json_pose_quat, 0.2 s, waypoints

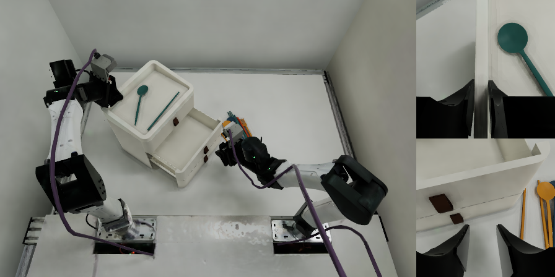R 268 -29 108, 67 62 -40, 68 -74 -1, 33. L 392 334 267, 71 -48 -51, -56 -83 1, 16. Camera -182 37 964, 50 -1 -87, 0 -100 2
{"right": {"position": [0.268, -0.029, 0.108], "rotation": [0.204, -0.782, -0.301, -0.506], "gripper": 0.033}, "left": {"position": [0.392, 0.334, 0.267], "rotation": [0.149, 0.834, -0.249, 0.470], "gripper": 0.016}}

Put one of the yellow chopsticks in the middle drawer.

{"right": {"position": [0.293, -0.063, 0.063], "rotation": [0.130, -0.880, -0.283, -0.359], "gripper": 0.034}, "left": {"position": [0.393, 0.334, 0.267], "rotation": [0.147, 0.836, -0.245, 0.469], "gripper": 0.000}}
